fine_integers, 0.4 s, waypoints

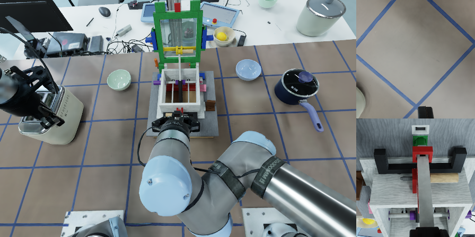R 405 -2 317, 71 -3 -70, 4 100 0, 21. L 397 373 333, 0 0 -100, -72 -69 0, 1. Camera 182 -28 795, 41 4 -91, -2 -100 -6
40517,-209,31686,448,23488,-183,2107,39660,37297,33295,-28884,12343,16,55

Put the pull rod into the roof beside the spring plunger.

40483,-223,29243,450,23485,-190,0,39672,37303,33314,-28891,12334,19,0
